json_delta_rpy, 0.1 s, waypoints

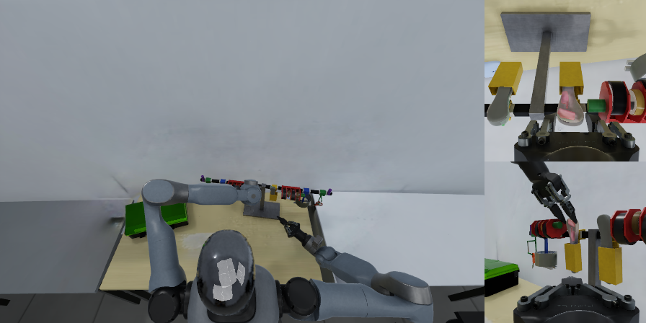R 408 -219 215, 71 70 0, 70 -71 0, 0. L 546 -88 313, 66 -9 -75, 16 99 3, 43. Camera -111 -51 1242, 68 2 -74, 0 -100 -3

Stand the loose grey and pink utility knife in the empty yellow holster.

{"right": {"position": {"x": -0.3, "y": -0.4, "z": -0.7}, "rotation": {"roll": 0.1, "pitch": 0.0, "yaw": 0.1}, "grip": 0.39}, "left": {"position": {"x": -19.8, "y": 2.4, "z": 26.5}, "rotation": {"roll": 0.0, "pitch": 0.2, "yaw": 0.3}, "grip": 0.43}}
